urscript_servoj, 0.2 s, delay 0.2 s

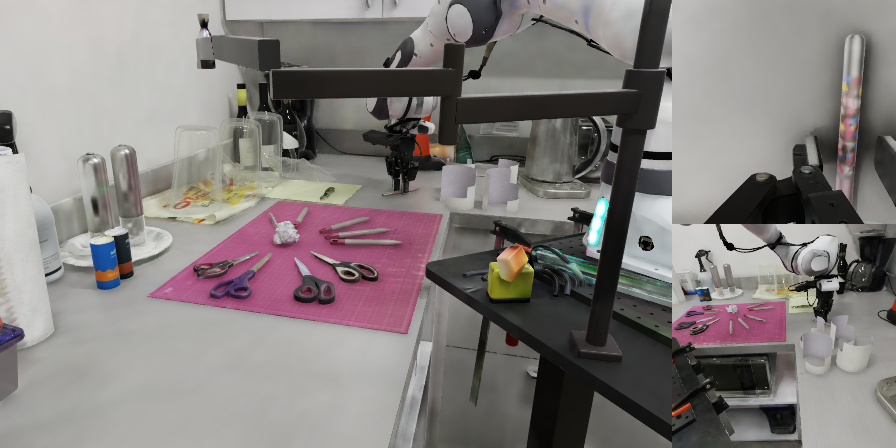R joints 11 69 -19 -66 23 131 71, 744 -30 13, 0 0 -100, 99 11 0, 36. Camera -506 759 413, 86 -40 -33, -42 -91 0
servoj([0.1847, 1.2020, -0.3321, -1.1596, 0.4059, 2.2900, 1.2379])
rq_move(149)

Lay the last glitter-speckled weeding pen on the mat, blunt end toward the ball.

servoj([0.1853, 1.1994, -0.3292, -1.1666, 0.4075, 2.3014, 1.2406])
rq_move(148)
